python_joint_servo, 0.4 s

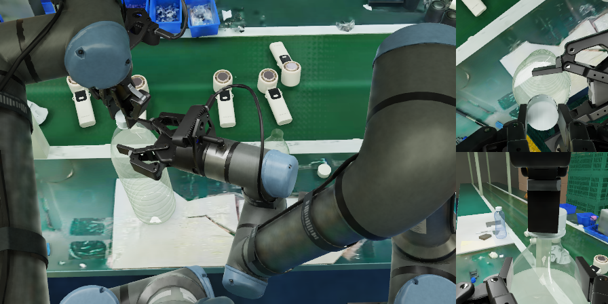R joints -17 -110 -136 57 83 0, 328 229 276, 40 90 -14, 91 -41 0, 62. L joints -75 -65 -109 -97 90 48, 329 232 334, 0 0 -100, -55 -83 0, 32. Camera -199 57 985, 57 -1 -82, -3 -100 0
right.servo_j([-0.296, -1.914, -2.366, 0.992, 1.450, 0.002])
right.gripper.move(0.062)
left.servo_j([-1.314, -1.130, -1.899, -1.686, 1.572, 0.832])
left.gripper.move(0.032)

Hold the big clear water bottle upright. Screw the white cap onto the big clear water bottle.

right.gripper.move(0.024)
left.servo_j([-1.315, -1.130, -1.906, -1.680, 1.572, 0.994])
left.gripper.move(0.000)
